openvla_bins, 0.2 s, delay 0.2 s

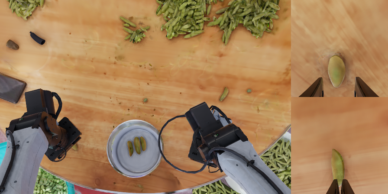R 169 159 784, 7 28 96, 95 29 -15, 5. L -219 131 814, 6 27 96, 70 -70 15, 32. Camera 836, -6 -26 -96

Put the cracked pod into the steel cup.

128 128 128 128 128 128 14 128 128 128 128 128 128 86
